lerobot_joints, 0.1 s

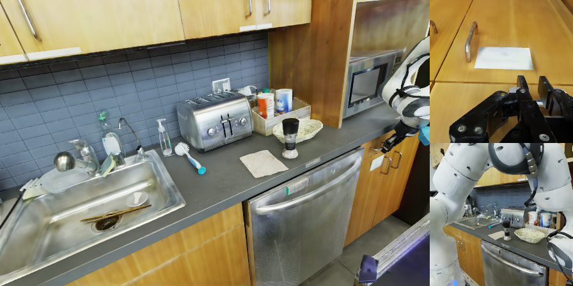R joints -66 45 19 -118 59 174 -112, 393 -439 -115, 39 -2 -92, 2 100 -1, 20. Camera -36 613 435, 83 -37 -42, -46 -88 -14
{"j1.pos": -65.8, "j2.pos": 44.6, "j3.pos": 18.6, "j4.pos": -118.5, "j5.pos": 59.1, "j6.pos": 173.9, "j7.pos": -111.9, "grip.pos": 23}

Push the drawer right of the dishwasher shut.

{"j1.pos": -67.0, "j2.pos": 41.0, "j3.pos": 18.7, "j4.pos": -121.5, "j5.pos": 59.4, "j6.pos": 172.2, "j7.pos": -111.9, "grip.pos": 23}
